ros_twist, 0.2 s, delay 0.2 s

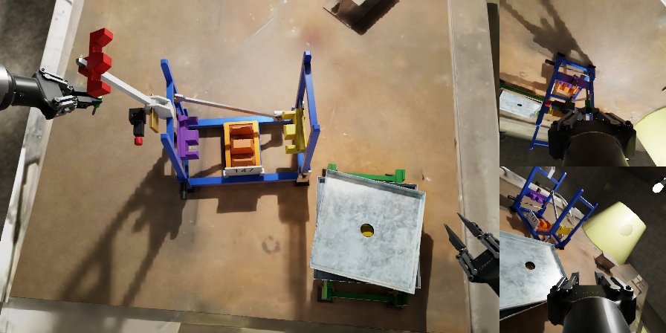R 388 -331 222, 82 49 -30, 55 -53 65, 31. L 546 387 327, 33 -57 -76, 84 53 -3, 12. Camera 156 56 1149, 32 3 -95, 8 -100 0

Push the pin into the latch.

right_twist: {linear: {x: 0.000, y: 0.000, z: 0.000}, angular: {x: 0.00, y: 0.00, z: 0.00}}
right_gripper: {position: 0.031}
left_twist: {linear: {x: -0.034, y: -0.102, z: 0.058}, angular: {x: -0.67, y: -0.50, z: -0.03}}
left_gripper: {position: 0.000}
